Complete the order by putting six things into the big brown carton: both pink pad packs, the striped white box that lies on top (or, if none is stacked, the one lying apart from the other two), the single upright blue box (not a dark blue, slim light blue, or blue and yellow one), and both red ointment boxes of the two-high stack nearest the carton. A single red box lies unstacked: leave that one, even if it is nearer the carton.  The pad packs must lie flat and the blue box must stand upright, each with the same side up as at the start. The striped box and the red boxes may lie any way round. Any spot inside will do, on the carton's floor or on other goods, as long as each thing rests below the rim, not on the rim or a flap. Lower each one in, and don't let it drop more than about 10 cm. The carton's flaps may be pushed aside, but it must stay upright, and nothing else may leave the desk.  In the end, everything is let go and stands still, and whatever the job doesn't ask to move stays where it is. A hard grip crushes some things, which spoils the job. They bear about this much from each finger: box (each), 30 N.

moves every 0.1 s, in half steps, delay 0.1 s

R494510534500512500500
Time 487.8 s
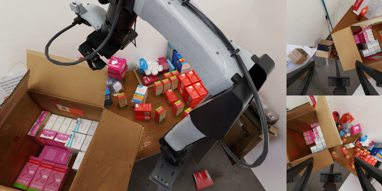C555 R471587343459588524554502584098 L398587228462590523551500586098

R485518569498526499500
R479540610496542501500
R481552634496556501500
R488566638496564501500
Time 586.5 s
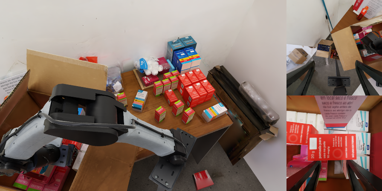C555 R428664306512589544599495484062 L398587227462590523551500586098

R484374462479476511500
R486348467479470516500
R495342473479464516500
R516350478483456511500
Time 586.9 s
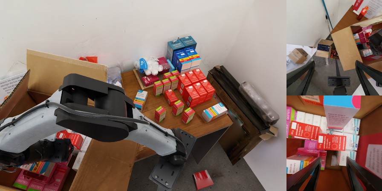C555 R429650304508591540600494494062 L398587227462590523551500586098

R530358483484450509500
R535376485485452507500
R536392488485456505500
R532422488488464504500
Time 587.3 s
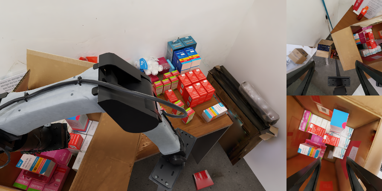C555 R433631304497593536599497516062 L398587227462590523551500586098

R525440490489472502500
R519460488490482503500
R513470488490490503500
R509474488492496505500
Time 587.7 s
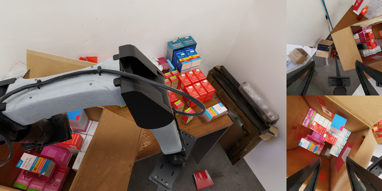C555 R436624304494594534595495529062 L398587227462590523551500586098

R509476488492498505500
R507474488491498507500
R507474488491498507500
R505478491494500506500
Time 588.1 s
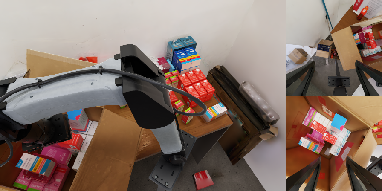C555 R436624303494594533595496530062 L398587227462590523551500586098

R502486494
R499494496
R497496497
R496496499
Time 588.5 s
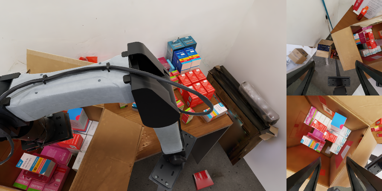C555 R437622302492595530595498531062 L398587227462590523551500586098

R496496499
R498496499
hold
hold
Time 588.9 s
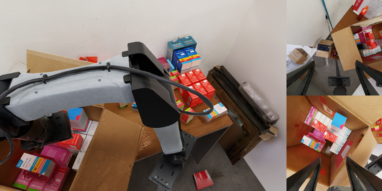C555 R437621302492595530595498531062 L398587227462590523551500586098

hold
hold
hold
hold
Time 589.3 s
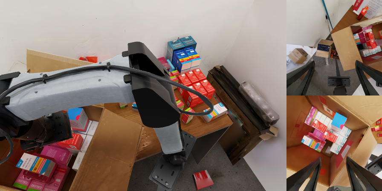C555 R437621302492595530595499531062 L398587227462590523551500586098

hold
hold
hold
hold
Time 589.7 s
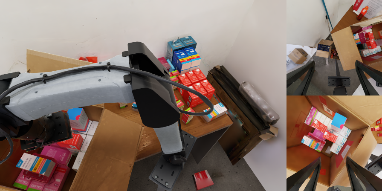C555 R437621302492595530595499530062 L398587227462590523551500586098

hold
hold
hold
hold
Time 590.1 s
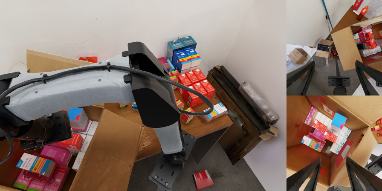C555 R437621302492595530595499530062 L398587227462590523551500586098

done
